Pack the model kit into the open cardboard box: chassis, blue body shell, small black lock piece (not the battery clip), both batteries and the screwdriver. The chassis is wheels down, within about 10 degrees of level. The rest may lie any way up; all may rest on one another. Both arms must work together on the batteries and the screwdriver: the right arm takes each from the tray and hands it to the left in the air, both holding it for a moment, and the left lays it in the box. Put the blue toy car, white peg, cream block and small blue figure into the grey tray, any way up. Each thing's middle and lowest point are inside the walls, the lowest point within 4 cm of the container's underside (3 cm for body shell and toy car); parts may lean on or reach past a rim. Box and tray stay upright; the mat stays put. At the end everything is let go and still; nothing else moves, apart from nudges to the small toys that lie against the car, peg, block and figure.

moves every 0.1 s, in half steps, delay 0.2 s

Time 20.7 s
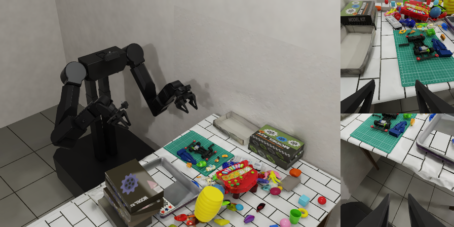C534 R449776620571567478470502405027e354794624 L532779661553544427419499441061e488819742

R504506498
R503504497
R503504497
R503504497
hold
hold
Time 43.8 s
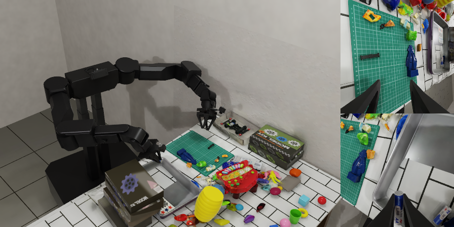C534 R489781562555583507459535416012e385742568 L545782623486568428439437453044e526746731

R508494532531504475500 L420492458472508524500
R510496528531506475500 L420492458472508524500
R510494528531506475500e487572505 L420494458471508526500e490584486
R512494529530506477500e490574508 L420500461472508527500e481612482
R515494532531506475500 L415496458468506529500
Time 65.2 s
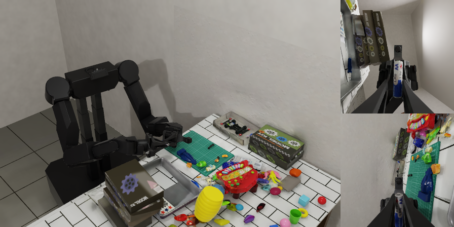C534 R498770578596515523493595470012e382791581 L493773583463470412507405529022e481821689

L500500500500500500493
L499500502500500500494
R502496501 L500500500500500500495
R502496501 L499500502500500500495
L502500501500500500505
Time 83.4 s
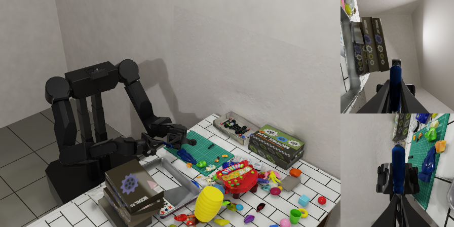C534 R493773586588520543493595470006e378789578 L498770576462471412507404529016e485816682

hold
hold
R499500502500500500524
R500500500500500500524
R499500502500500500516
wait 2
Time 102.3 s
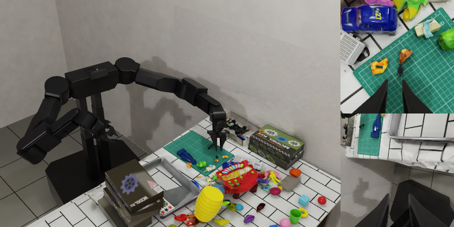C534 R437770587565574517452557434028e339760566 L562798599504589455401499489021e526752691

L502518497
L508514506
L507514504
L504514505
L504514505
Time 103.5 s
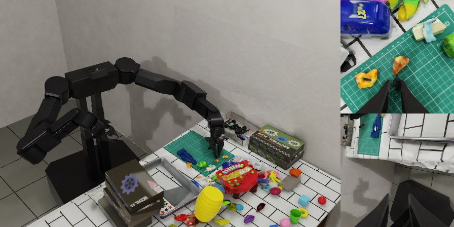C534 R437770587565574517452557434028e339760566 L560805595505589454401499489015e525755688

L494514501503500502495
L494514501504500501495
L494514501503500502495
L493514503503502502505
L493514503
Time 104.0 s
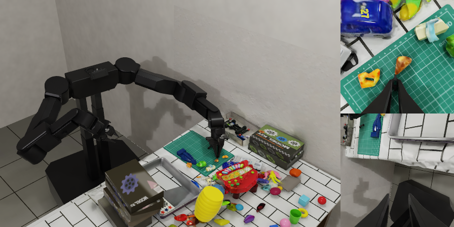C534 R437770587565574517452557434028e339760566 L560805596505589454401499489009e525755688

L494494501
L494474501
L496450499
L499424494
L499432490492502497500
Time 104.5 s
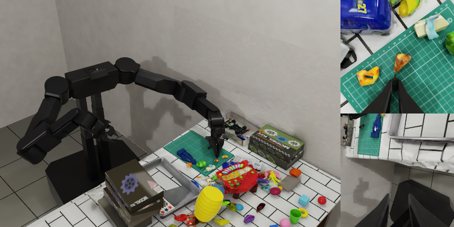C534 R437770587565574517452557434028e339760566 L560805597503591458401498489009e525755688

L500444486491502496500
L501468496
L504474498
L504474498
L504474498
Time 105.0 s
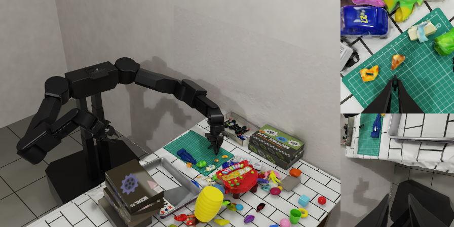C534 R437770587565574517452557434028e339760566 L559800596503591459401499490009e526753687

L504476498
L501480496
L501488496
L499496497
hold
hold
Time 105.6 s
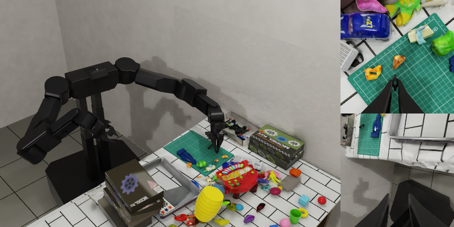C534 R437770587565574517452557434028e339760566 L559797596504590457401499490009e526752689

hold
L521488519498490499500
L543474536497480498500
L541474539497482498500
L543484541497482498500
L542494538495482497500
L552500549495478497500
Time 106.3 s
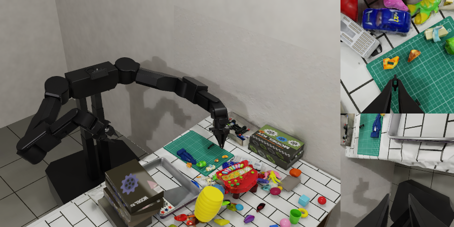C534 R437770587565574517452557434028e338760566 L566793602510589456403500478009e527751693

L539506543499484497500
L537512542501484498500
L540518541501482498500
L551520553499478497500
L544520549501482498500
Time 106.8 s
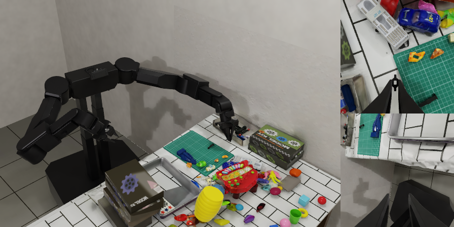C534 R437770587565574517452557434028e339760566 L577790610519586454408500462009e528750700

L543520551503482499500
L552520549500478500500
L561522560500474500500
L550524558502478501500
L549526557503480499500e500516514
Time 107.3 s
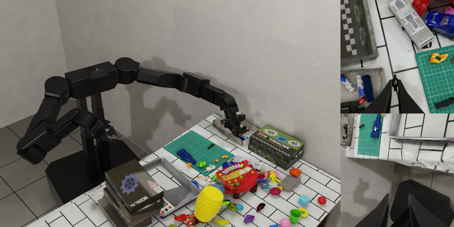C534 R437770587565574517452557434028e339760566 L588789619528584454415500448009e528750705

L551524556501478498500e499516509
L556526559499472502500
L544524549501480503500
L545532552500480500500
L551536553498476499500
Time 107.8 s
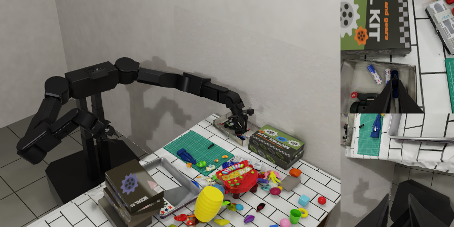C534 R437770587565574517452557434028e339760566 L600790630537583458425500434009e528751707

L548546558502476501500
L539548553503478502500
L521552533503486502500
L509552518503490502500
L503554514505492503500
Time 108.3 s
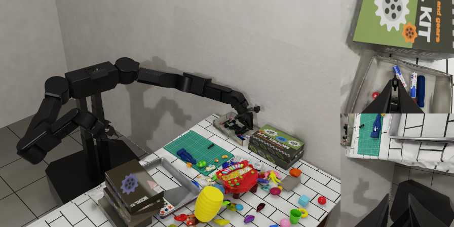C534 R437770587565574517452557434028e339760566 L610793639546580461437498422009e528751707

L498548506505494503500
L497542501503496502500
L496540502503496502500
L497542505503496502500
L497542505503496502500
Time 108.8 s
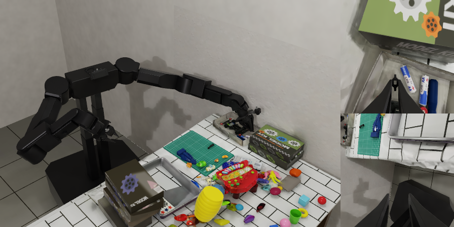C534 R437770587565574517452557434028e339760566 L612798641548580464441499419009e528753707

L496540502
L494534501
L494528501
L496526502503498502514
L496526502503498502514
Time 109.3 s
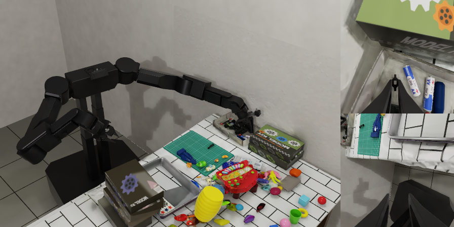C534 R437770587565574517452557434028e339760566 L613802642549580465443499418009e528755706

L494526501503500502510
L494526501
L496520502
L497508501
L499504502
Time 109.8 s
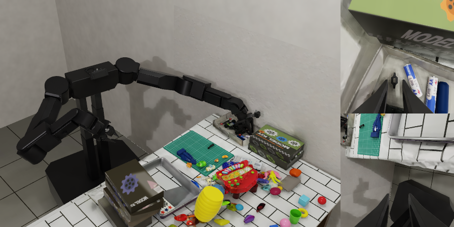C534 R437770587565574517452557434028e339760566 L612804642549580466444499417021e528755706

L497504501
L497504501
L499504502
hold
hold
L498466499
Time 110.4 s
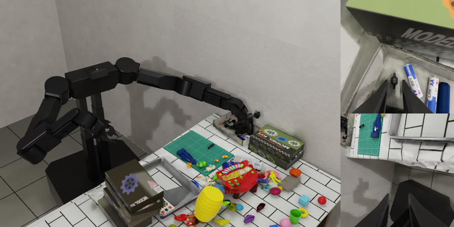C534 R437770587565574517452557434028e339760566 L612805642549580466444499417021e528756706

L497428501502502501500
L465406484503506502500
L439392476502506501500
L422418462501514498539
L421450457499514497539
L422472462500512500524
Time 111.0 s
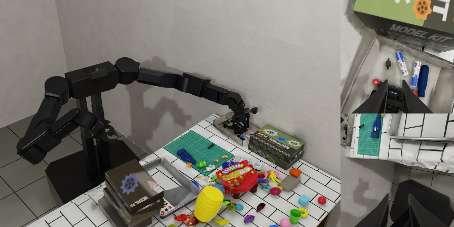C534 R437770587565574517452557434028e339760566 L603794641543586471444500417029e528753711

L444488479502510501505
L447486486502508501500
L440482486503504502500
L425484479503508502500
L443486477503510499500
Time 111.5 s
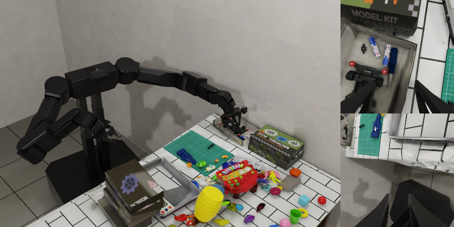C534 R437770587565574517452557434028e339760566 L587790635539587470440499420059e528753715

L445490482504510501500
L440492486505506503500
L427490480504508501500
L445490482503508499500
L441492480504510501500
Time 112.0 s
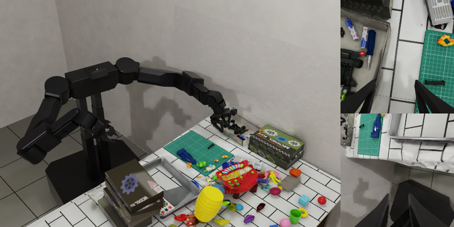C534 R437770587565574517452557434028e339760566 L572789631533590472437499422059e528754716

L434492480505506503500
L424488473503510502500e503472485
L440486472501510498500e503466485
L443474474502510497500
L438472473500506500500
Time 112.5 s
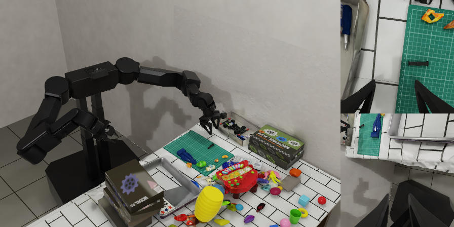C534 R437770587565574517452557434028e339760566 L557791629528593476435500424059e528753714

L421480467502510501500
L437482468500512500500e502464475
L442478471501510498500e502456475
L443470481502506497500
L424478470502510501500
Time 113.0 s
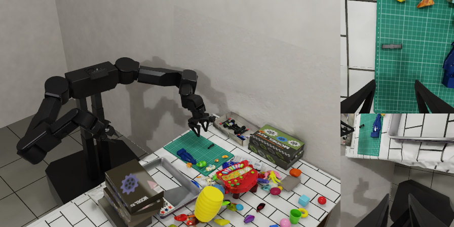C534 R437770587565574517452557434028e339760566 L542790624523595478432499426059e529749709

L434486473502512501500
L441480473500510500500e497460464
L440478479502506501500e496452463
L431472473502510497500
L438480473500512500500
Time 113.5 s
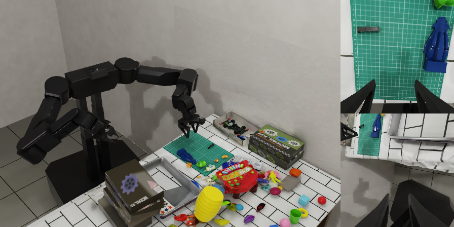C534 R437770587565574517452557434028e339760566 L528789621518596481431499428059e528744701

L445494470502510501500
L451496465502506501500e488468449
L446498459502508501500e487462441
L466486465501506496500
L493496474
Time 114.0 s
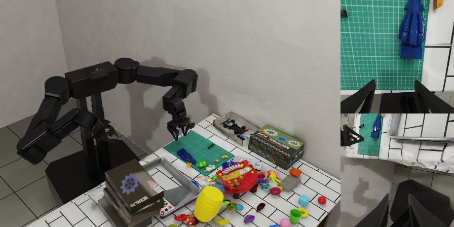C534 R437770587565574517452557434028e339760566 L514790615513598483428498431059e527740692

L510506478501502498500
L521508480e496480488
L519510482e495476489
L522498486
L518486481498500496500
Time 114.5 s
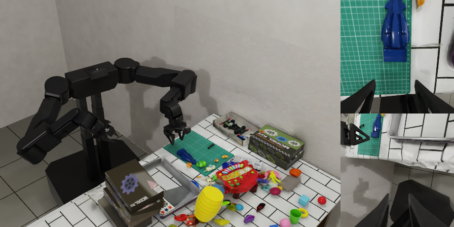C534 R437770587565574517452557434029e339760566 L510794609511598485425498434059e525738685

L515492481
L516496484
L514500486e495478489
L512496489e494476494
L514484493
